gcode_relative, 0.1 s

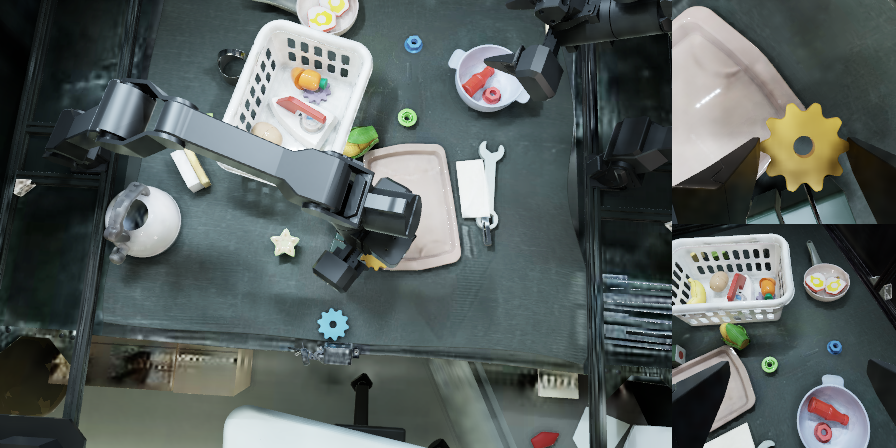R 100 -197 278, 25 66 -71, 94 -35 1, 86. L -163 -48 59, -23 -33 -92, -82 58 0, 49. Camera -294 13 896, 20 1 -98, 3 -100 0

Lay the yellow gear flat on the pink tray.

T2 G91 G1 X16.7 Y-7.8 Z-4.1 A0.1 B-0.2 C3.6 S37.4
